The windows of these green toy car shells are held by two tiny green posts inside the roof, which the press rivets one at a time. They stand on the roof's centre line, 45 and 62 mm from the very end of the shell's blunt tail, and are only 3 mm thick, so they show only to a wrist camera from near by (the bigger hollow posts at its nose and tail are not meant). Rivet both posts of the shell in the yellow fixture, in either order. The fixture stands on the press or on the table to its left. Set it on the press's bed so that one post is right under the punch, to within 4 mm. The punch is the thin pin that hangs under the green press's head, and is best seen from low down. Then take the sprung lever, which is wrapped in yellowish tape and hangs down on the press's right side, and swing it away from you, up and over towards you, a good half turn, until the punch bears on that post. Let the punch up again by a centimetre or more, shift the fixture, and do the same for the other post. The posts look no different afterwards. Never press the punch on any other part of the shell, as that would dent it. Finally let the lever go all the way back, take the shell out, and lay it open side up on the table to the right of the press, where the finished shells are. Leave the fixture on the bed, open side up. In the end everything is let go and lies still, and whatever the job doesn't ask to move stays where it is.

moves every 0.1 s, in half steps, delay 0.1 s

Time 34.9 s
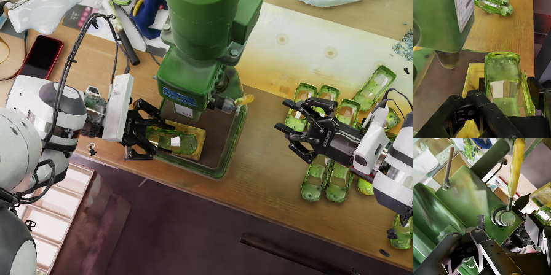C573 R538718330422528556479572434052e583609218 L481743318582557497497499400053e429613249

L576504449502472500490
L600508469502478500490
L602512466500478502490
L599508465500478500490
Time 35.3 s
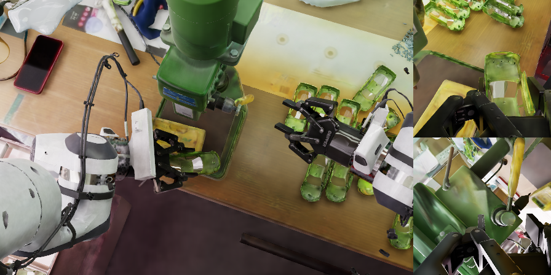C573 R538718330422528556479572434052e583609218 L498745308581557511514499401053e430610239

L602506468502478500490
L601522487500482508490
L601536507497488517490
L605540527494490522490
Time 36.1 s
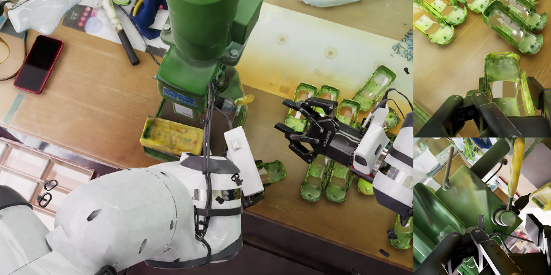C573 R538718330422528556479572434052e583609218 L537758307565573522532500405053e455619249

L527550523
L507538515
L506524511
L507512505
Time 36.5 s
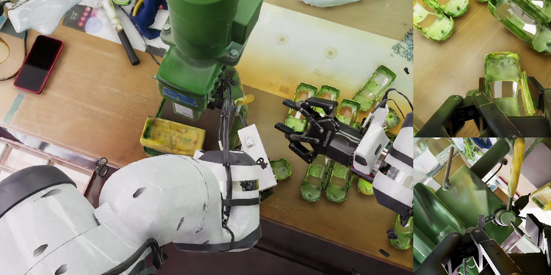C573 R538718330422528556479572434052e583609218 L539767310564574521532500405053e462625255

L507510503
L505506503
L505502503
L505500503
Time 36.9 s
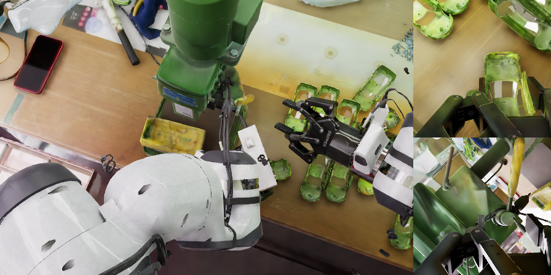C573 R538718330422528556479572434052e583609218 L540768310564574522532500405053e463626255

L504500501
hold
hold
hold
hold
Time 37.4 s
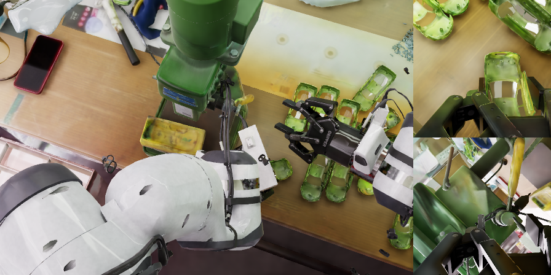C573 R538718330422528556479572434052e583609218 L540768310564573522532500405053e463626255

L500500500500500500523
L500498500500500500523
L498496500500500500523
L496494499500500500516
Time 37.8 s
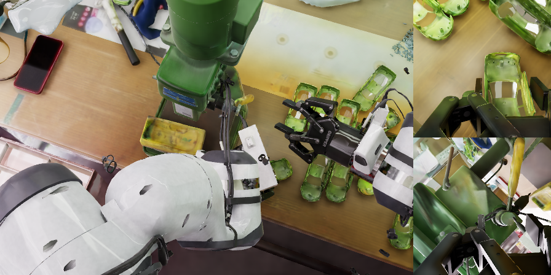C573 R538718330422528556479572434052e583609218 L540768310564573522532500405069e463625255

L491484496500500500507
L487476494
L482462489
L480454481
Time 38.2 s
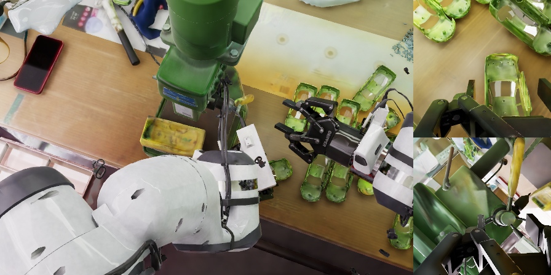C573 R538718330422528556479572434052e583609218 L538763310564573522533500405076e459622252

L477444464
L474438448
L470434437
L469432435
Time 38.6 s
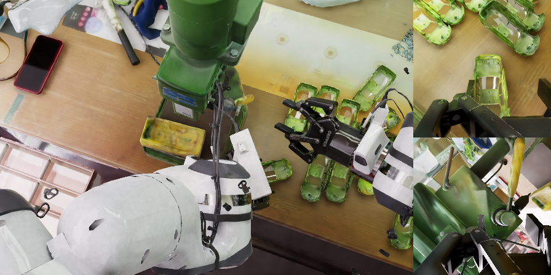C573 R538718330422528556479572434052e583609218 L534751301565573522532500405076e450615243

L475446446
L480458457
L488482480
L495494493
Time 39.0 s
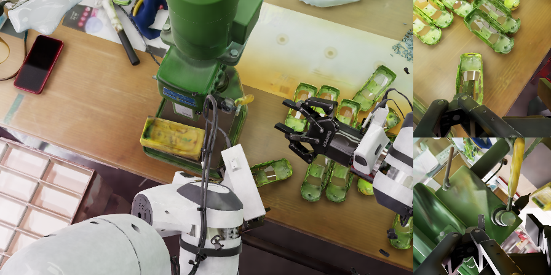C573 R538718330422528556479572434052e583609218 L530741292565573522532500405076e441611234

hold
hold
hold
hold
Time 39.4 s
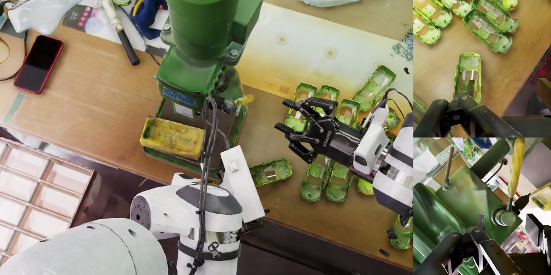C573 R538718330422528556479572434052e583609218 L530742292565573522532500405076e440610233

hold
hold
hold
hold
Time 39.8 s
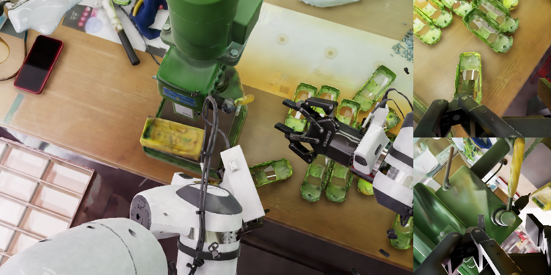C573 R538718330422528556479572434052e583609218 L530742292565573522532500405076e440610233

hold
hold
hold
hold
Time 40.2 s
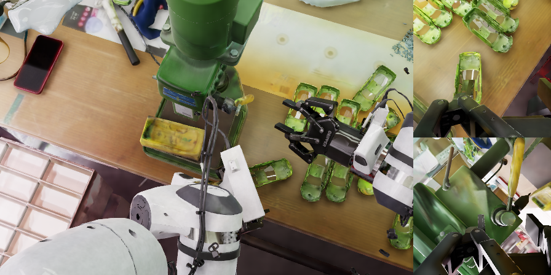C573 R538718330422528556479572434052e583609218 L530742292564573522532500405076e440610233

hold
hold
hold
hold
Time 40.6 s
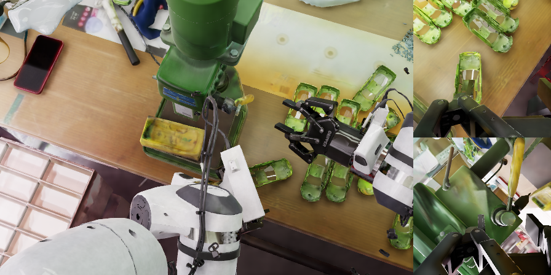C573 R538718330422528556479572434052e583609218 L530742292564573522532500405076e440610233

done
